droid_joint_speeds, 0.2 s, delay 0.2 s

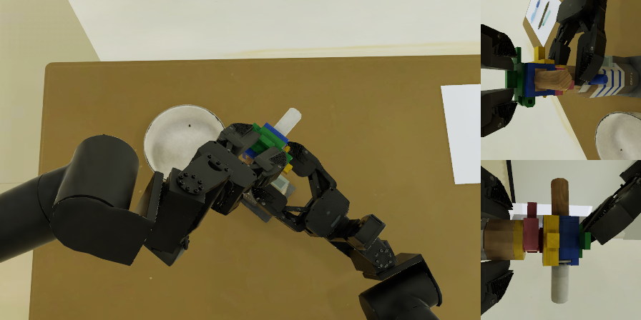R joints 0 -26 37 -70 -30 -53 24, 417 -78 199, 68 69 26, 71 -70 1, 47. L joints -58 31 -62 -122 -72 -55 -61, 409 -75 309, 50 -50 -71, 71 70 0, 23. Camera 154 -16 1156, 27 -3 -96, -10 -100 0

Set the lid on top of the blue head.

[0.00, 0.00, 0.00, 0.00, 0.00, 0.00, 0.00, 0.98, 0.01, 0.02, 0.00, -0.01, -0.02, 0.00, 0.02, 0.57]
